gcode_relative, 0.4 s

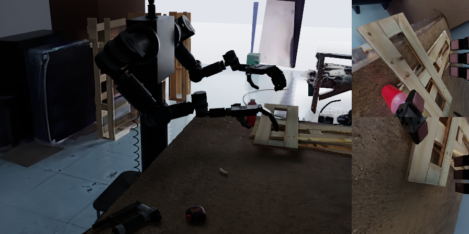R 663 -49 131, 45 80 -38, 83 -54 -16, 101, tips -32 88 164, 25 195 215, 22 221 191, 23 240 160. L 655 394 239, 1 -92 -40, -99 -8 15, 101, tips -29 -94 161, 21 -202 203, 16 -227 177, 15 -244 145. Base. Camera 858 -2068 919, -29 89 -34, 95 31 0

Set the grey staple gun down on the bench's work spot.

T1 G91 G1 X0.0 Y0.0 Z0.0 A0.0 B0.0 C0.0 S100.9
T2 G91 G1 X0.0 Y0.0 Z0.0 A0.0 B0.0 C0.0 S101.1
M100 (base) -5.2 -18.4 -1.9
